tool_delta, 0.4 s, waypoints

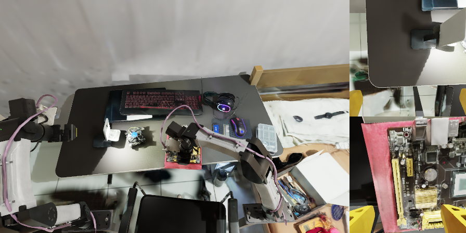R 16 892 383, -14 99 8, 11 -7 99, 66. L -473 665 376, -4 89 45, 100 1 6, 94. Camera 972, -2 83 56, 100 3 0

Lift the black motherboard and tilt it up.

R504496508502499499501 L500500500500500500501
